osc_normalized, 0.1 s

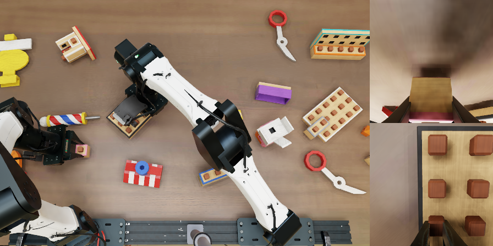R 328 105 41, -20 16 -97, 67 74 -1, 13. L 218 284 34, 1 -50 -86, 100 1 0, 31. Camera 32 -2 896, 29 -1 -96, 0 -100 1

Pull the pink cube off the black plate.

[0.002, 0.000, -0.016, 0.000, 0.000, 0.000, 1.00, 0.002, -0.001, -0.012, 0.000, 0.000, 0.000, 0.67]
